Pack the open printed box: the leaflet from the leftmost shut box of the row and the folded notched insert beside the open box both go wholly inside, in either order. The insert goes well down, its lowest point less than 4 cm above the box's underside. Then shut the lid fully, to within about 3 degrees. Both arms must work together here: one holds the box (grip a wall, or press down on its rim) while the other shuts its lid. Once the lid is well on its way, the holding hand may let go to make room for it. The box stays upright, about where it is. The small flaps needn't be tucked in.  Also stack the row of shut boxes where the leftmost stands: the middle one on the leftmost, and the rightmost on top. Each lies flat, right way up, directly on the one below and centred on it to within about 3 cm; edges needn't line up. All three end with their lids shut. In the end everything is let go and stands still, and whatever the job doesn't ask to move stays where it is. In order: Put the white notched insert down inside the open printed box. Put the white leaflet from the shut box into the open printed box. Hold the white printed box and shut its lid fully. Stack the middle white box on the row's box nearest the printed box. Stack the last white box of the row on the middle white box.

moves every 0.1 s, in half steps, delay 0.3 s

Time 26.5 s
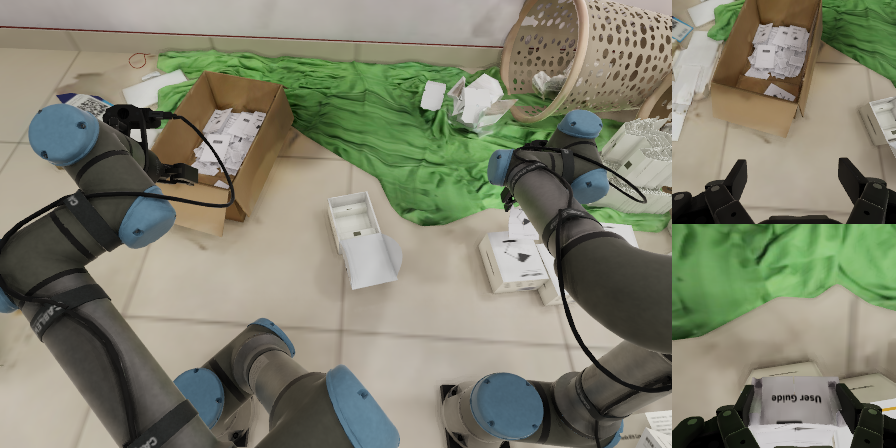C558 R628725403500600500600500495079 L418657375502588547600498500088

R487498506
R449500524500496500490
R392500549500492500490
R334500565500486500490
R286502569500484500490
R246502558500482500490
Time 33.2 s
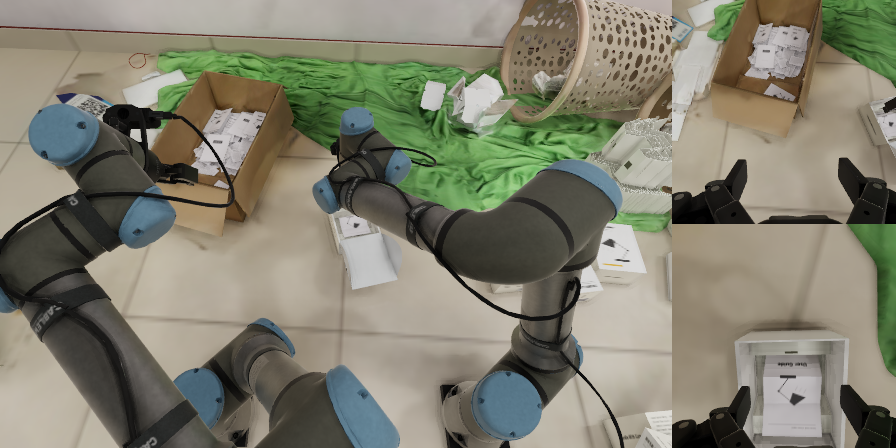C558 R513736417500600500597500522086 L418657375502588547600498500088

R499498494
R493494479502502498500
R485488454503504493500
R479482428504508489500
R478478408508510487500
R480474392512512486500
R484474379514514486500
R493474370518516487500
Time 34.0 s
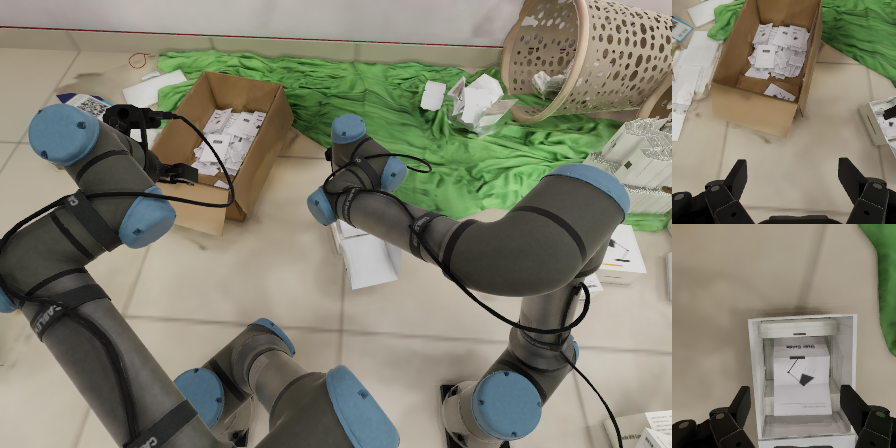C558 R510733408505600502598495519086 L418657375502588547600498500088

R502476368520516487500
R513478369525516490500
R522482375527516492500
R531488384530516496500
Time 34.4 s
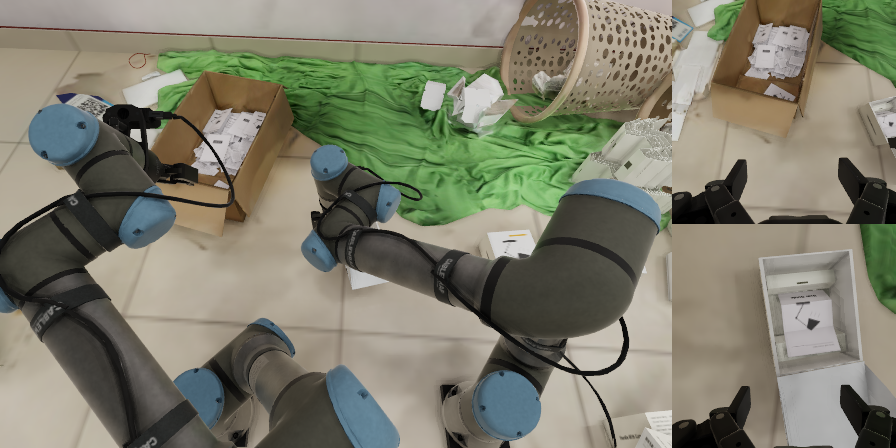C558 R507729389513599510598486511086 L418657375502588547600498500088

R537494397530514499500
R541500411531512503500
R541506425531512507500
R541510439530510510500
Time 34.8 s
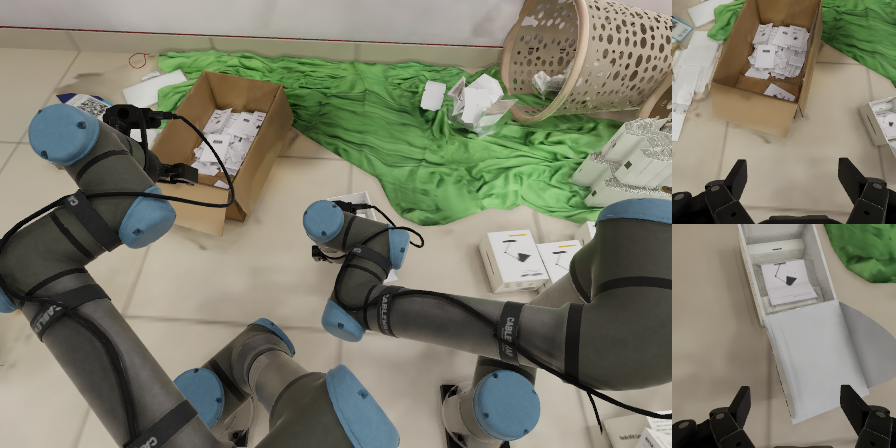C558 R511725363520594527598480496086 L418657375502588547600498500088

R537512452528508512500
R533514463524506513500
R526516472520506513500
R521514481516504512500
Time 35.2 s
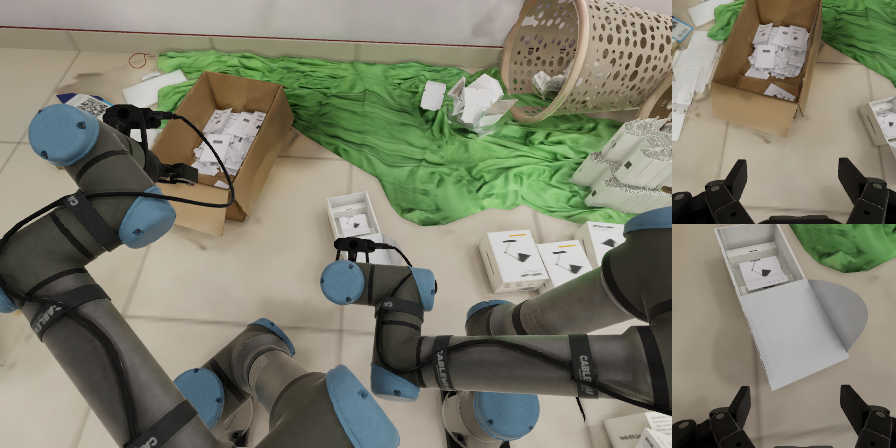C558 R518726350518588543598487486086 L418657375502588547600498500088

R514512488512502510500
R509508495507502507500
R506506497
R504502499
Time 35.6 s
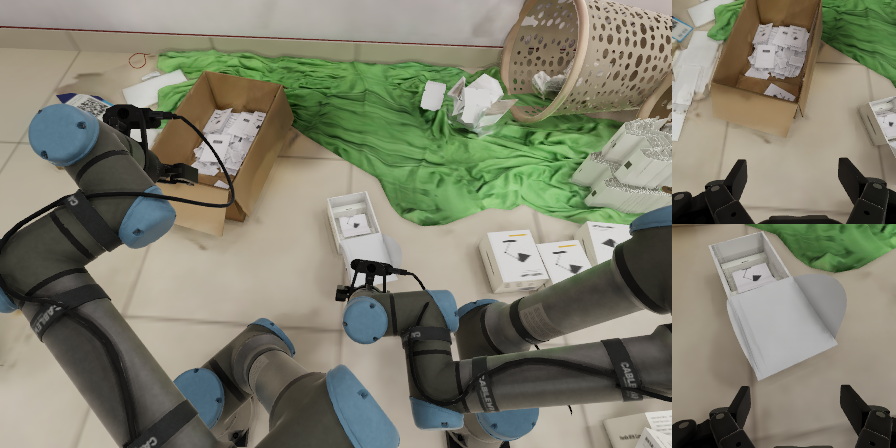C558 R522728345513584553598497482086 L418657375502588547600498500088

hold
hold
hold
hold
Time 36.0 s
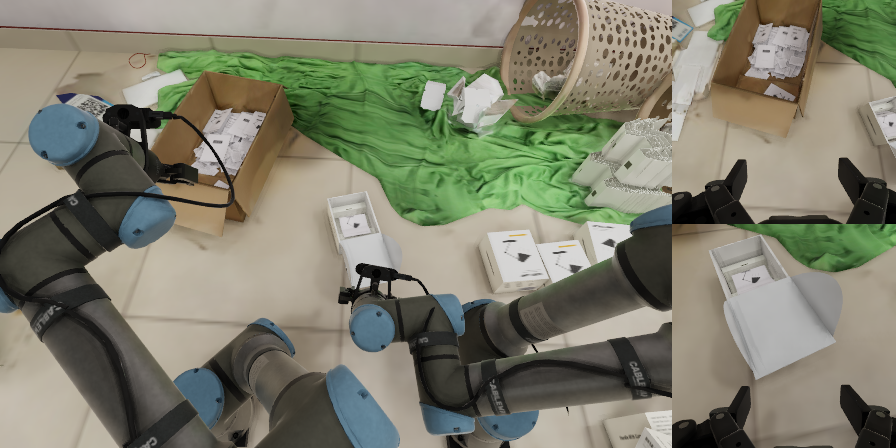C558 R523728344510583555598500481086 L418657375502588547600498500088

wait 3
L501502504500500498500
L506506515495500495500
L513514534490498487500
L524522555483498482500
L533534574476496477500
L550548588470498476500
L566566599462496477500
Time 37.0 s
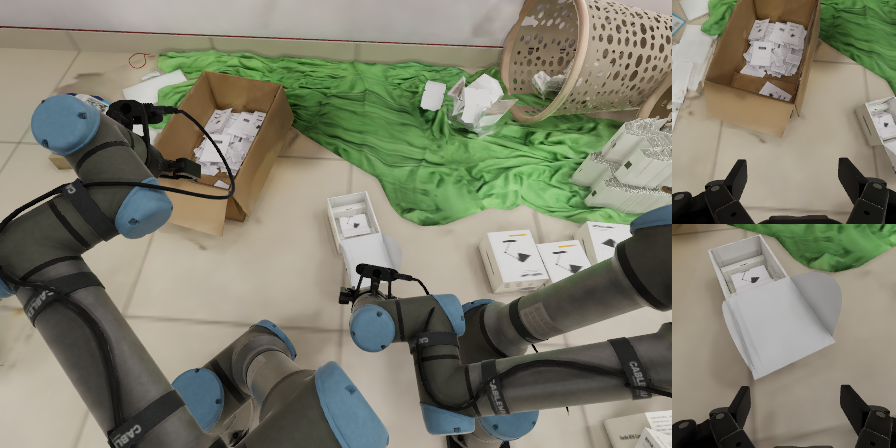C558 R524729344511583555598500481086 L420658379506590544600493501088

L585586607459496480500
L605604610453494485500
L625622605452494489500
L644636596451496495500
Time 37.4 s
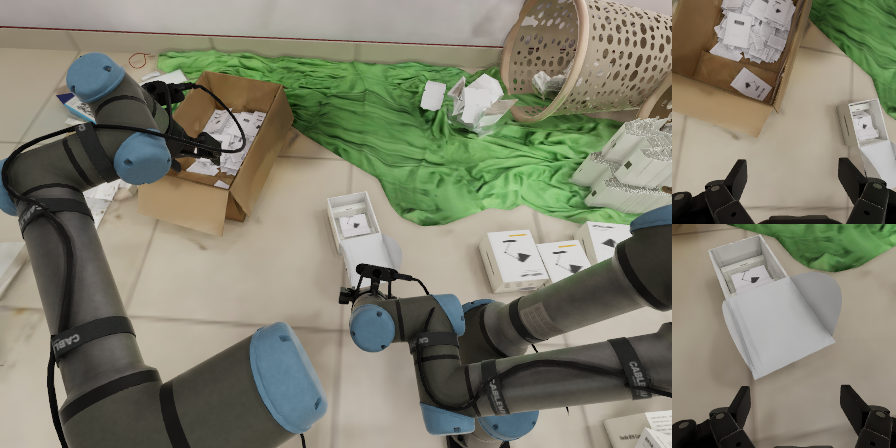C558 R524729344511583555598500481086 L428666393517594529598481505088

L658650579452496501500
L667658560453498507500
L665660538455498513500
L657654519462500516500
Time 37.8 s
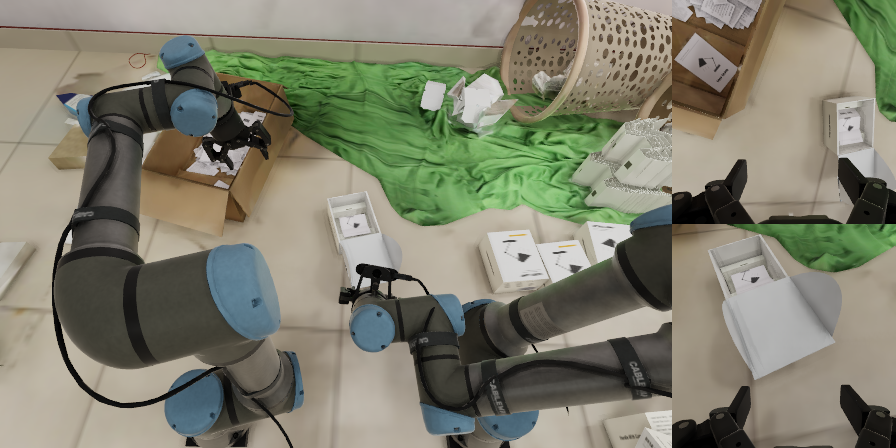C558 R524729344511583555598500481086 L453691414524597497596477516088

L640642503468500519500
L616620493474500518500
L587592489482500515500
L553558490489500508500
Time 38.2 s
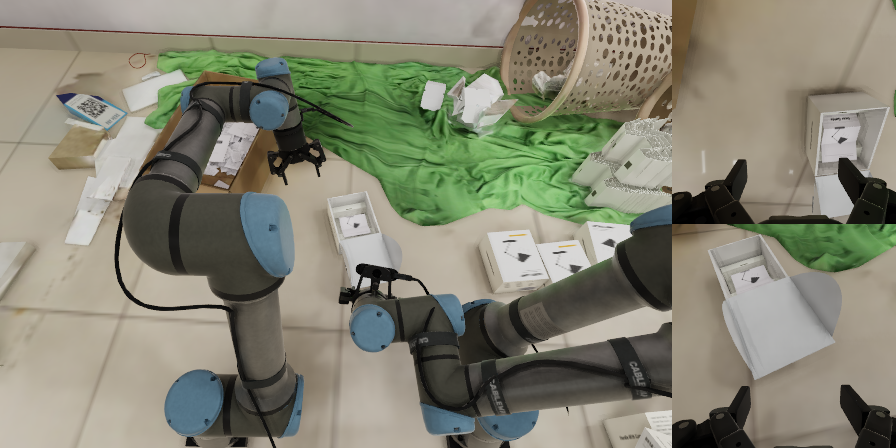C558 R524729344511583555598500481086 L482719420517594471597489522088

L523526494
L506506499
hold
hold
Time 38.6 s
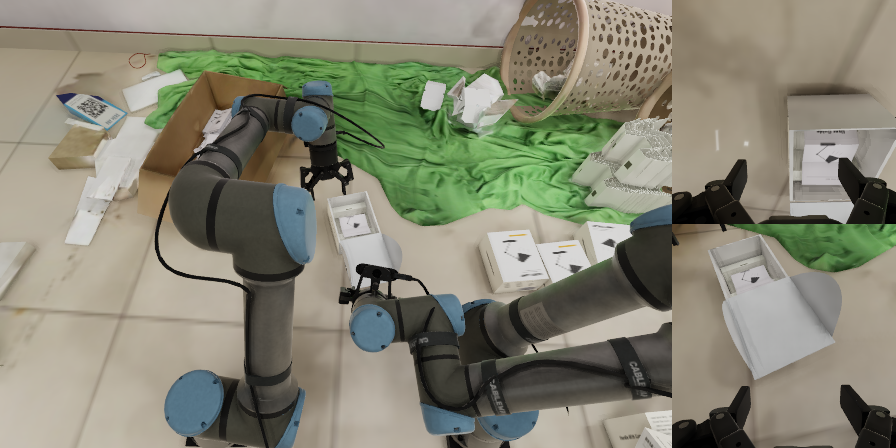C558 R524729344511583555598500481086 L497735419509592461597500522088

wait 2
R502512502500500500460 L500502500500500500460
R507522505500500500460 L500504498500500500460
R511530506500500500460 L500506498500500500460
R513530506500500500460 L499508496500500500460
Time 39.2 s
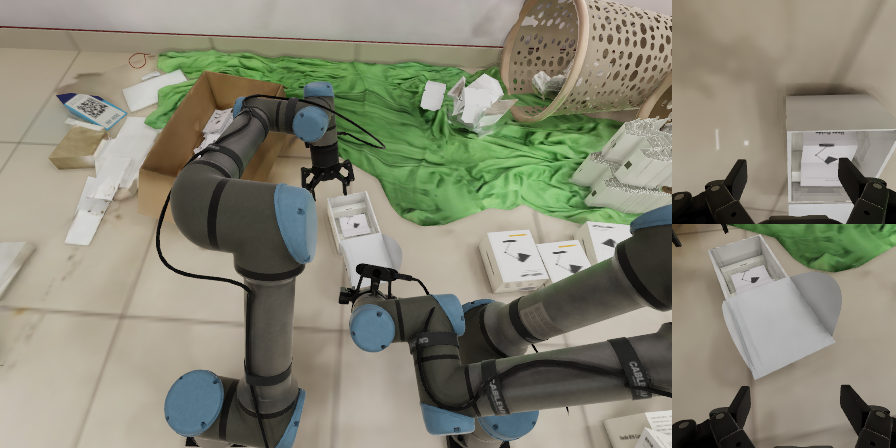C558 R524729344511583555598500481086 L497735419509591461597500522088

R513530506500498500460 L499508496500500500475
R509522505500498500460 L499506496500500500483
R509520505500500500474 L499504496
R509524505500500500490 L499504496
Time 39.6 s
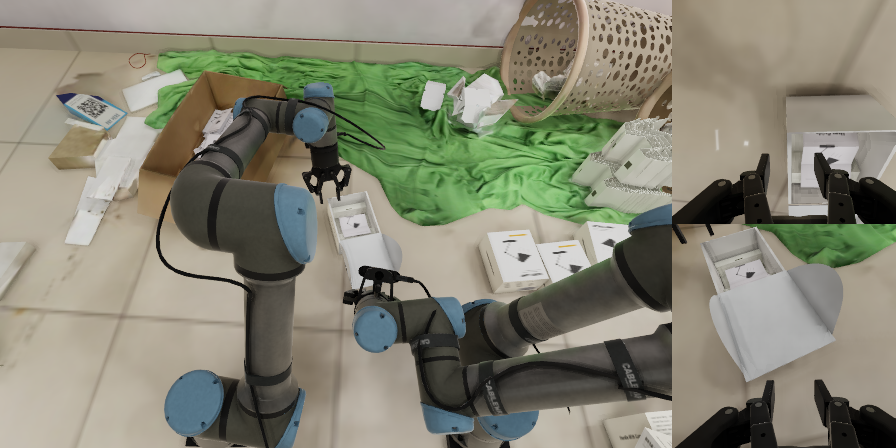C558 R526734345511583555598500481034 L497736418509591461597500522041

R511530504 L499506496
R511530504 L500504498
R511528506 L499504496
R509520505 L499504496
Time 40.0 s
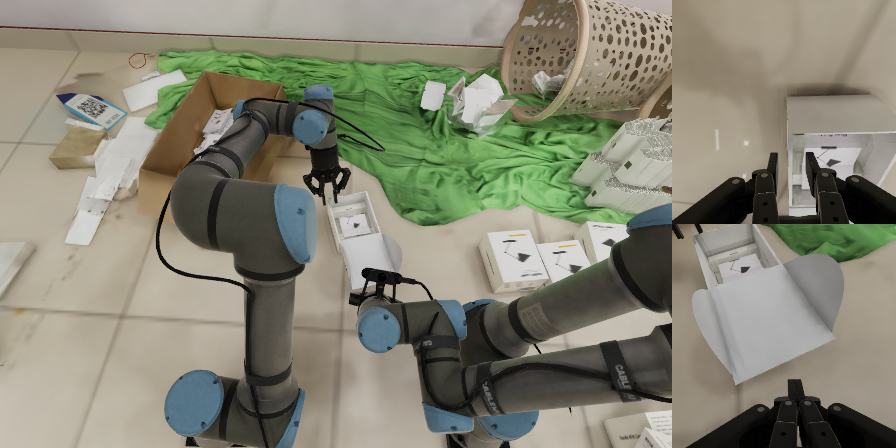C558 R527738346510583555598500481001 L497737418509591461597500522030

R501518510 L499514494
R496518515 L501524494
R495522523 L501532492
R496518517 L501528492
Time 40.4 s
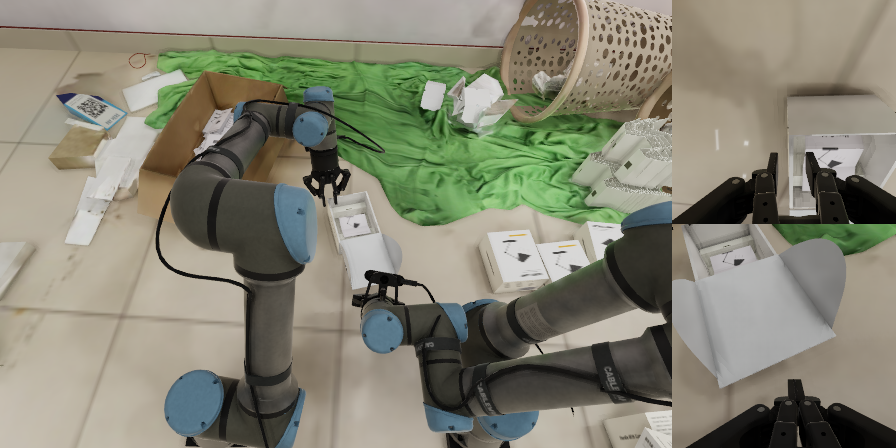C558 R529743347510583555598500482001 L497738417509591461597500522030

R496512517 L501524494500498500485
R496508517 L501522496500498500485
R497502519 L500516498498500500470
R494498515 L500508498498500500484
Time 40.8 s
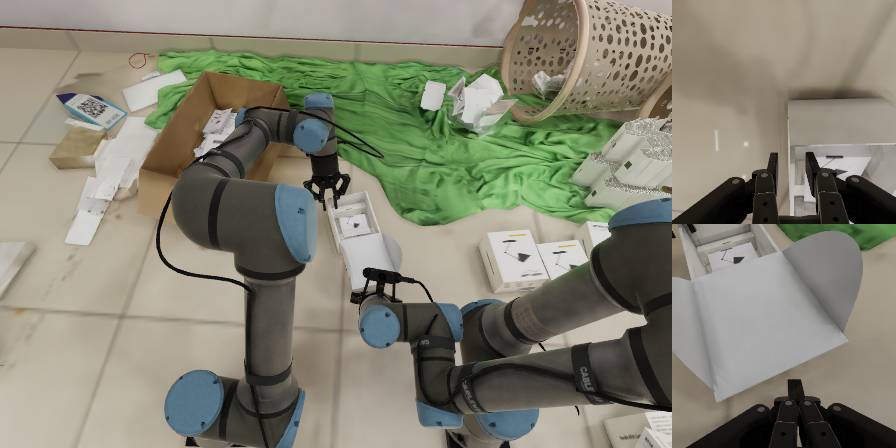C558 R528746351510583555598500482001 L497742416509592461597500522030

R495484509 L500502498500500500485
R497474505 L500502498500500500495
R497464505 L500502498500500500495
R497464505 L500500498500500500495
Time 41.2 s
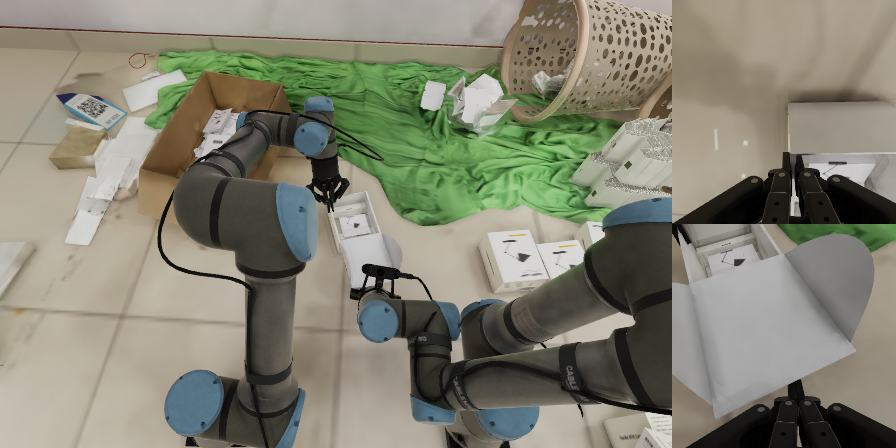C558 R528747353510583555598500482001 L497745416510591460597500523006

R495464505
R497466505
R497466505
R497470505
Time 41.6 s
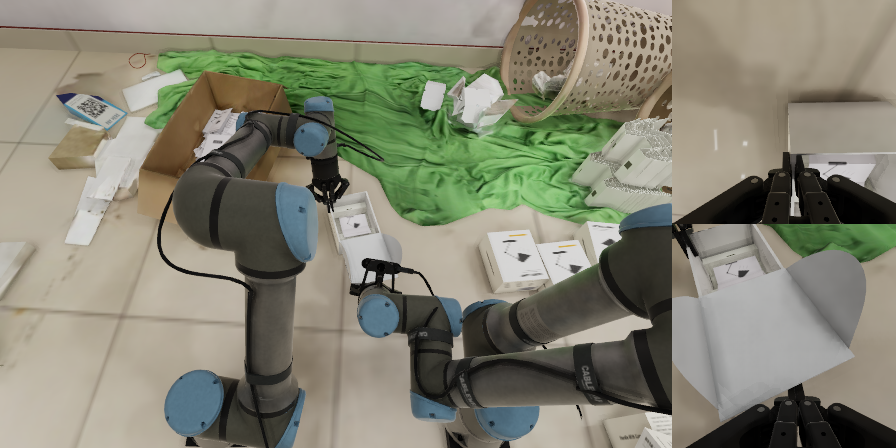C558 R528741354511583555598500482001 L497745416510591461597500523006

R495470507
R496470511
R496466513
R494468515
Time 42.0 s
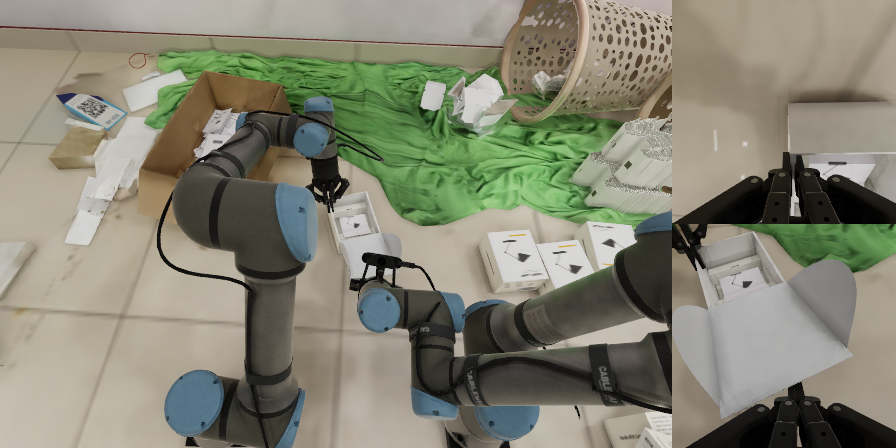C558 R528736355510583555598500482001 L497745416510592461597500523006

R494468515
R494468515
R496468511
R494470515
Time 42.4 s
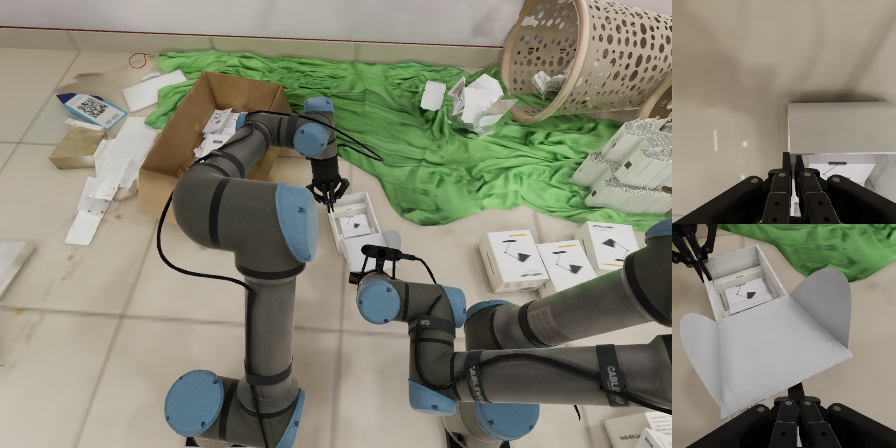C558 R527731357510583555598500482001 L497745416510592461597500523006

R494472517
R493472521
R493474521
R493474521
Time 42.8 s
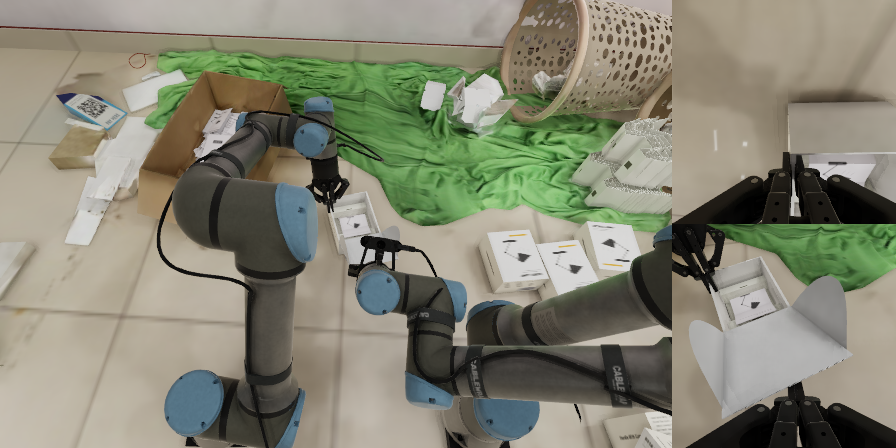C558 R526725360510583555598500482001 L497745416510592461597500523006

R495474521
R493472519
R493476521
R491478524
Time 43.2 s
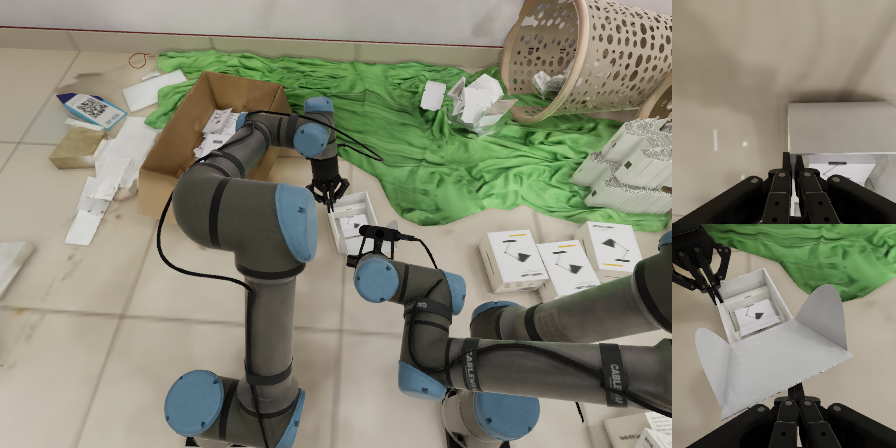C558 R526721363510583555598500482001 L497745416510592461597500523006

R494480525
R492480526
R492480527
R492480527
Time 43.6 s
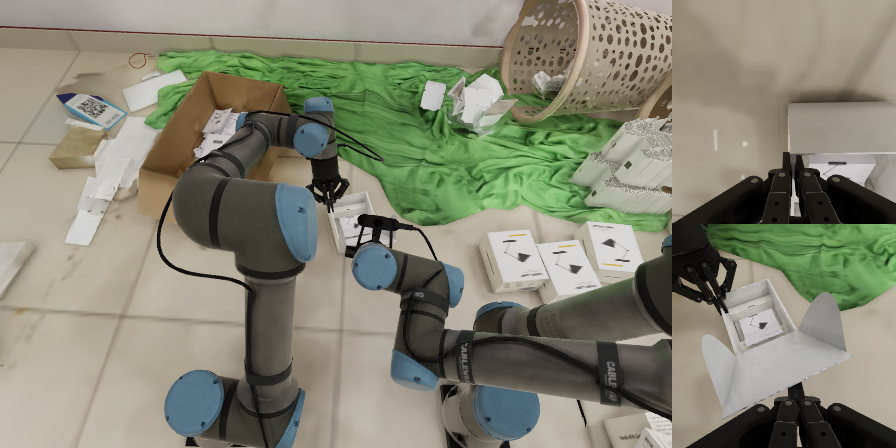C558 R525717368510583555598500482001 L497745416510592461597500523006

R492478526
R492482526
R490486530
R491488532
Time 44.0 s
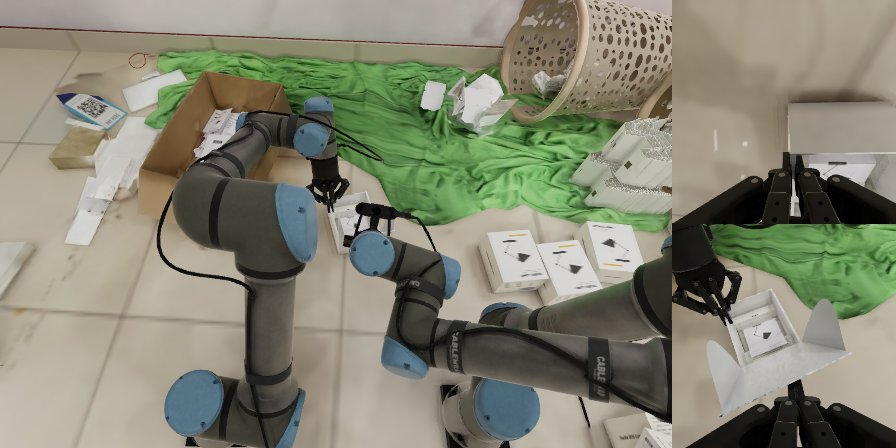C558 R523713373510583555598500482001 L497745416510592461597500523006

R490486530
R490486530
R490488530
R491488532
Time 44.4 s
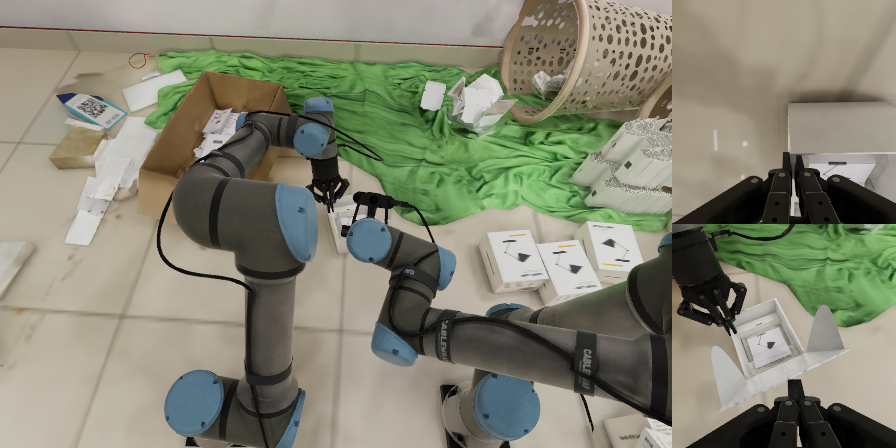C558 R522711378510583555598500482001 L497745416510592461597500523006

R495492519
R494504515
R494518513
R495526519
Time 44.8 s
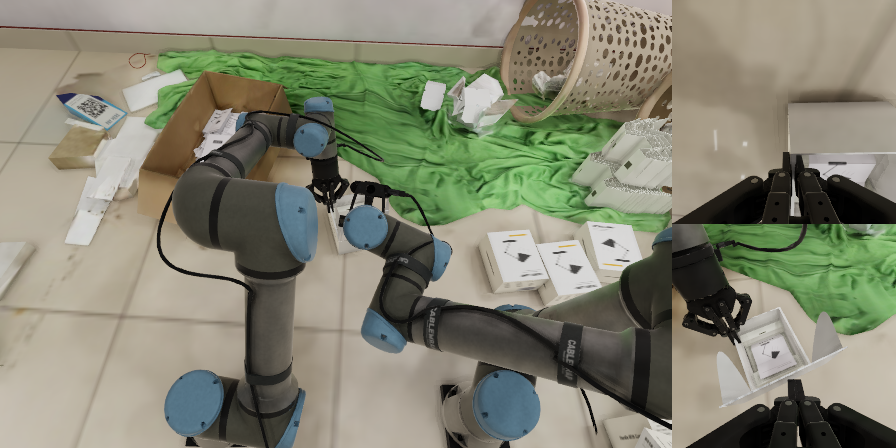C558 R521709383510583555598500482001 L497745416510592461597500523006

R497528519
R497526519
R494526517
R496520513
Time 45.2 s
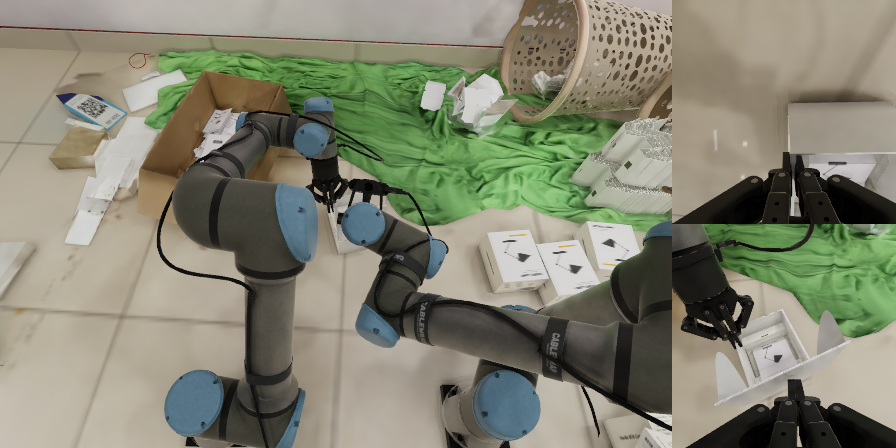C558 R520712386510583555598500482001 L497745416510592461597500523006

R498522510
R498526510
R498530512
R496530513
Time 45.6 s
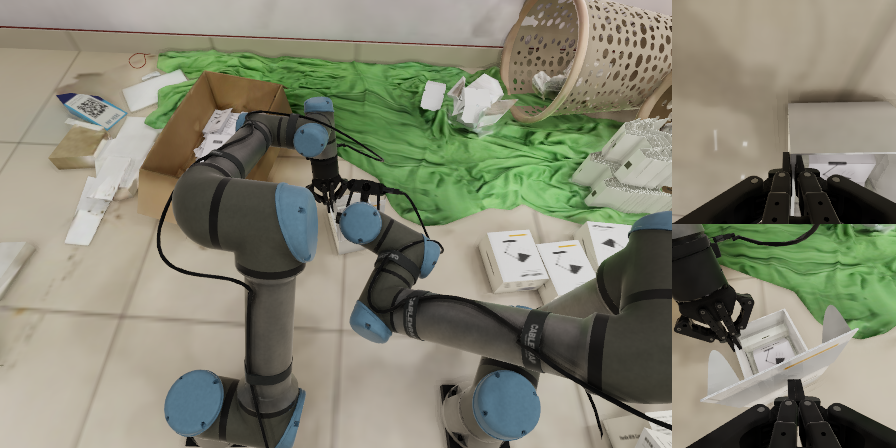C558 R519716389510583555598500482001 L497745416510592461597500523006

R498530510
R496532511
R498530510
R496524513
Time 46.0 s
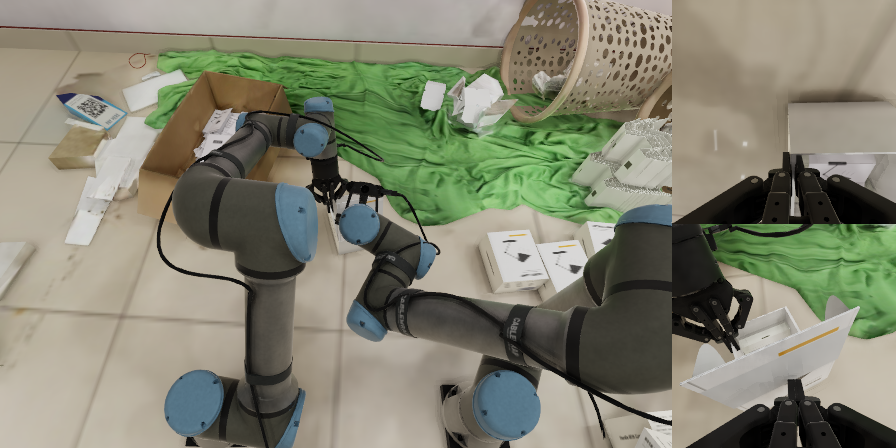C558 R519721391510583555598500482001 L497745416510592461597500523006

R498516512
R496510513 L500500500500500500525
R496504511 L500500500500500500525
R495502509 L499490506500500500525
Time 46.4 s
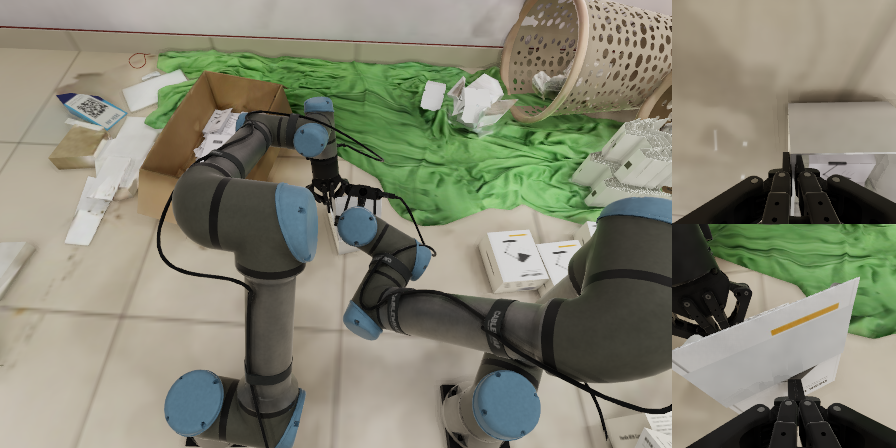C558 R518726393510583555598500482001 L497745416510592461597500523006

R497500507 L498478510500500500514
R497500505 L496470515
R497500505 L494472517
R497500505 L493474523
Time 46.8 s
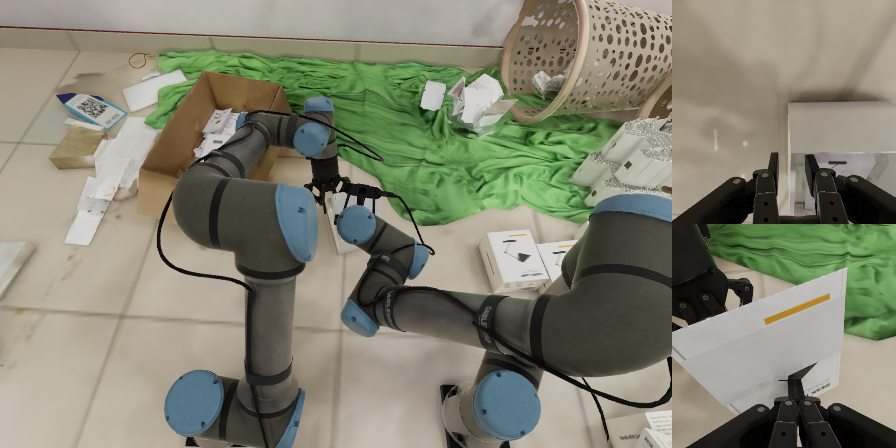C558 R518728395510583555598500482001 L497745416510591461597500523029

R497500505 L492476527
R497500505 L492478526
R496500503 L493484519
R495502507 L489486522500500500470
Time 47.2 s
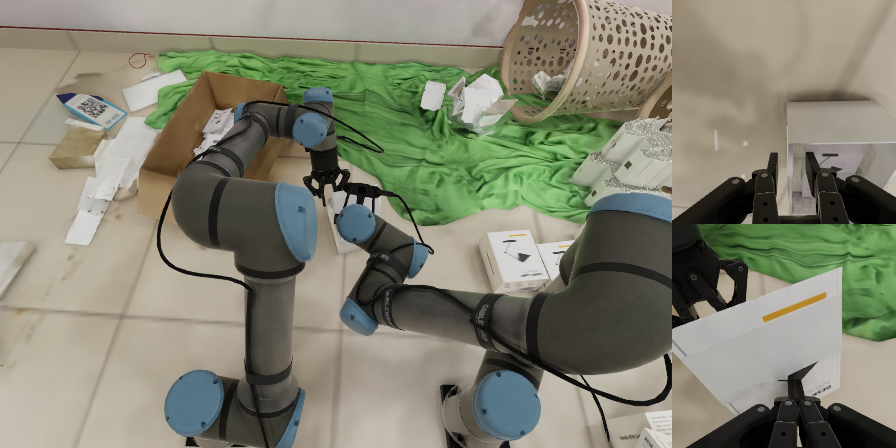C558 R518728396510583555598500482001 L497739419510592461597500523030

R495504509 L483490525500500500470
R494506513 L480488527500500500471
R496508513 L480488525500500500486
R496506511 L485490520
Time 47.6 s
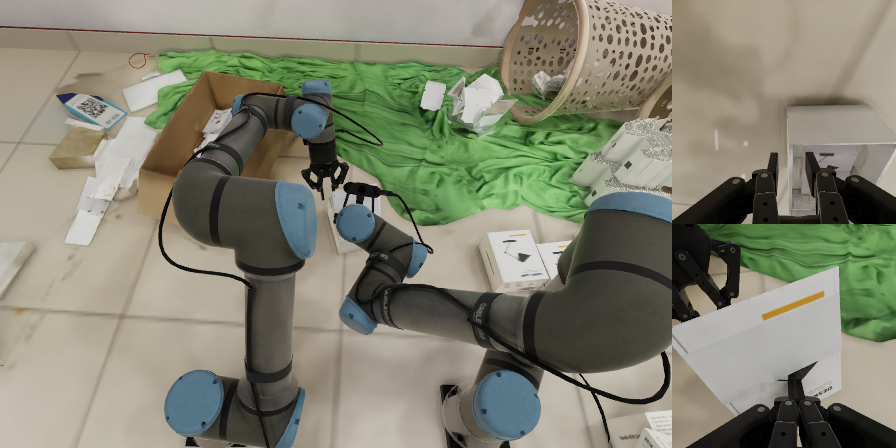C558 R518728397510583555598500482001 L496736422510592461597500523030

R494510513 L482492517
R492516517 L479494511
R491522524 L474494512
R493522523 L475494510
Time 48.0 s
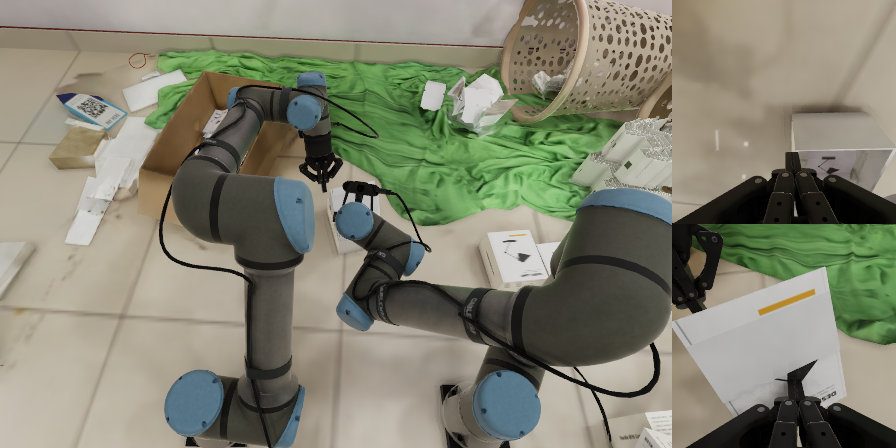C558 R517730399510583555598500482001 L493734426510592461597500523000

R494514515 L483494509
R496516513 L484496504
R494518513 L482494505
R493526519 L476494504
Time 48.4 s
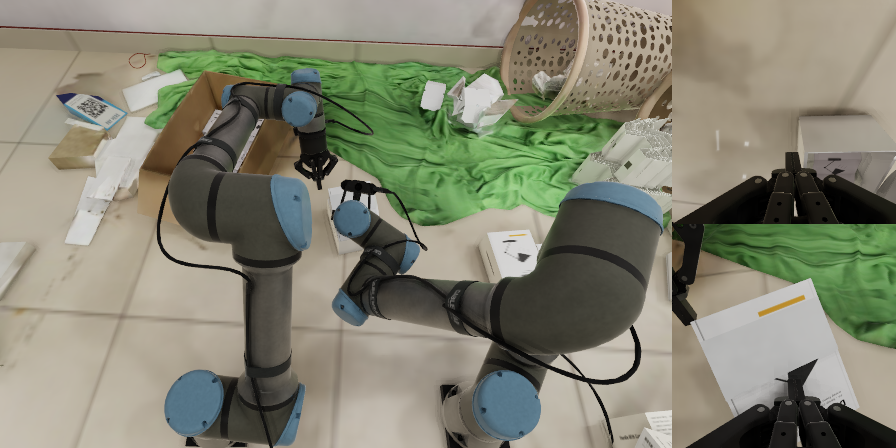C558 R516734403510583555598500482001 L489733428510591461597500523000

R494520515 L480492503
R497516509 L484494500
R498512502 L484494498
R498508500 L481492497
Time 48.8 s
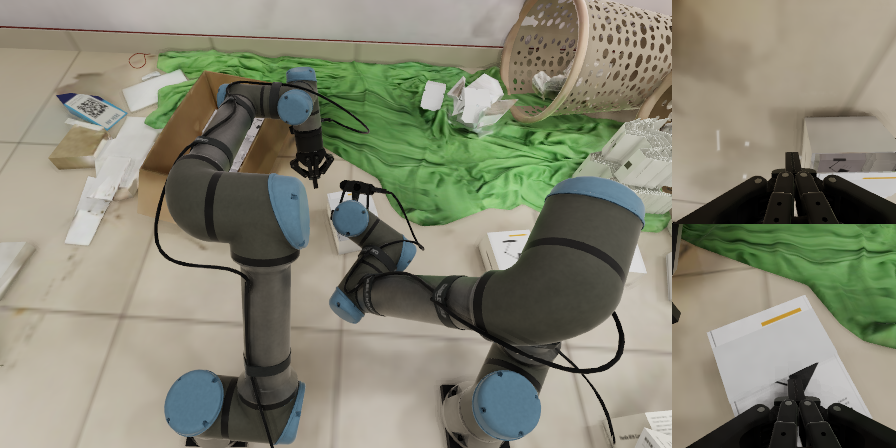C558 R516737405510583555598500482001 L486732429510591461597500523000

R500506500 L481490497
R500502498 L483488494
L483484494
R500490498500500498540 L485480494
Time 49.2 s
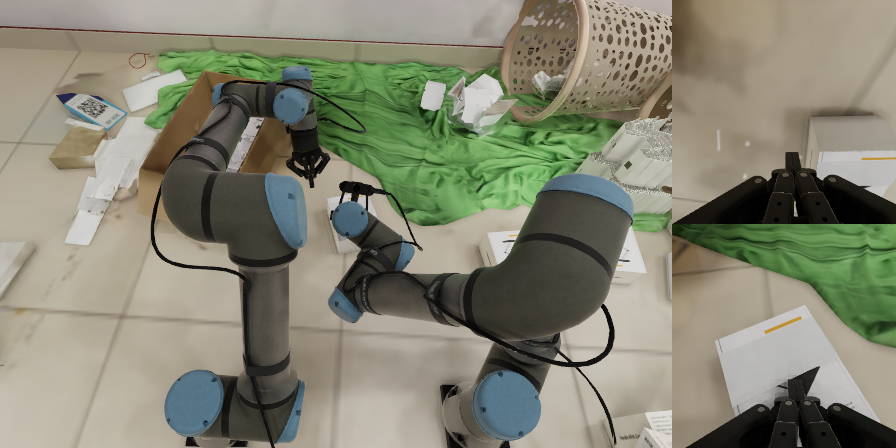C558 R515739406510583555598500482001 L483731428510591461597500523000

R499478496500500498540 L489478494
R499468496500500500540 L491478493
R496464499500500502540 L491480495
R496464499500500502533 L491480495
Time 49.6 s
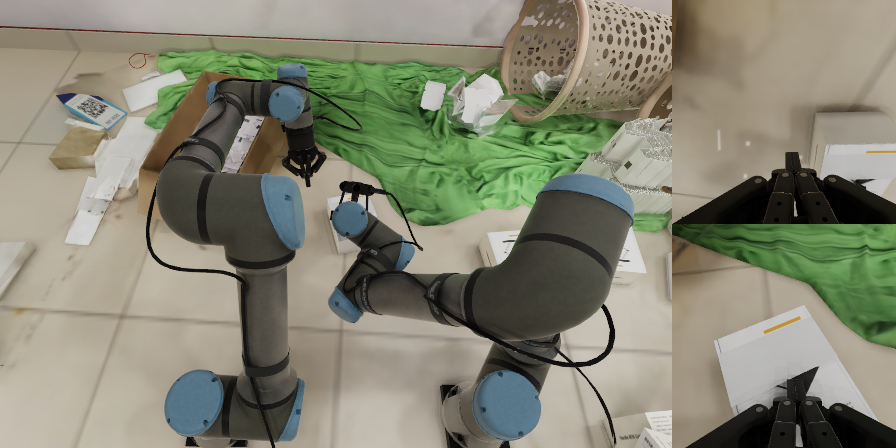C558 R516739406511583555598499481009 L481728427510591461597500523000

R496464499500500500521 L491478497
R498464498500500500508 L491476497
R498464498 L491476497
R498462498 L491476495
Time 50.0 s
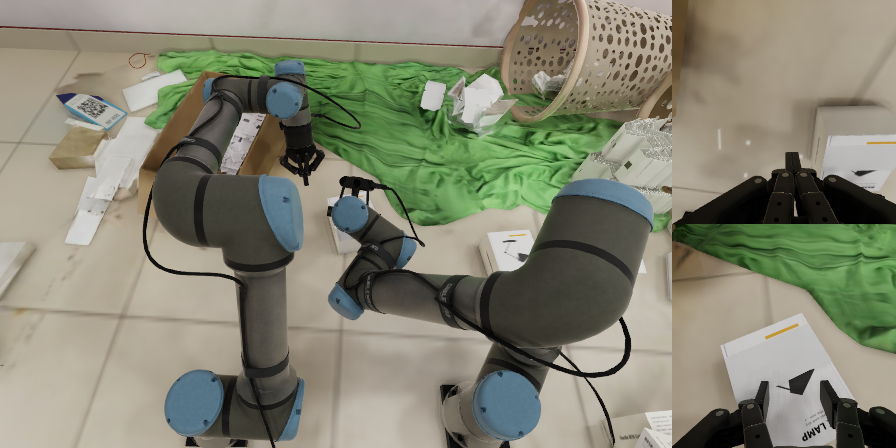C558 R516733405511583555598499481057 L480725426510591461597500523000

R498464498 L491476497
R496476499 L494484499
R496488499 L496492503
R496496499 L498498502
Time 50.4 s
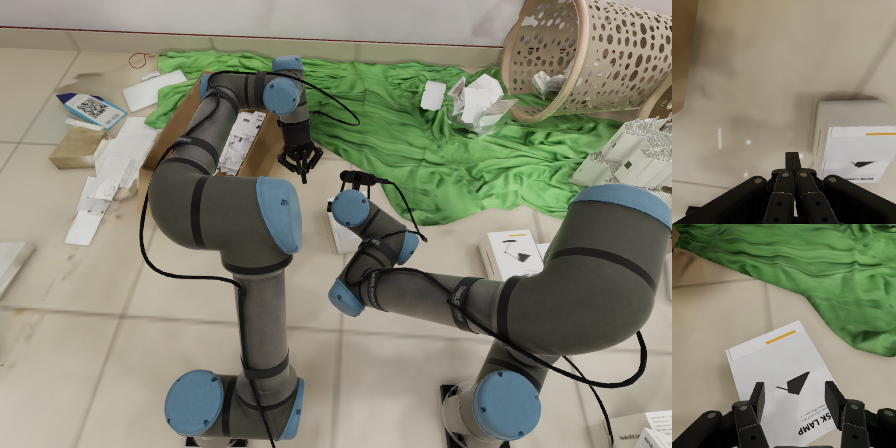C558 R516727405511583555598499481061 L479721425510591461597500523000

R496496501
R496496501
R496496501
R498496500
R498496500
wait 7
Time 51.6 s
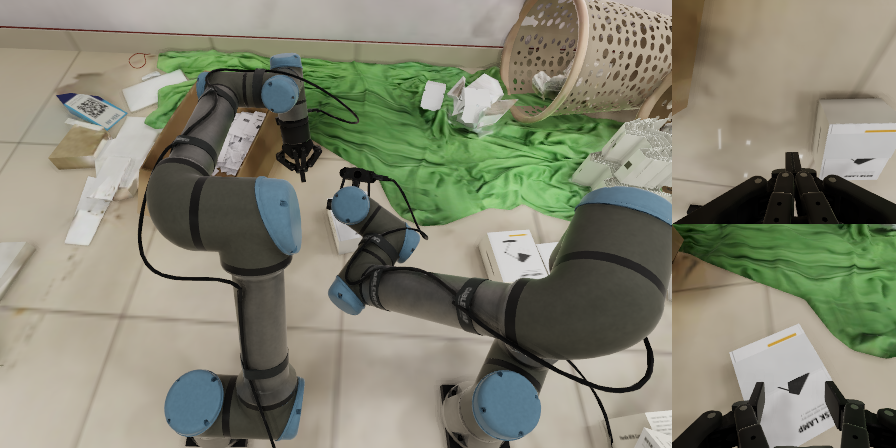C558 R516725405511583555598499481061 L478719425510592461597500523000

R518502501496500501500
R570508506488498498500
R636514506475494496500
R681518495467490497500
R687516482466490503500
R660512472473490506500
R608506476481494505500
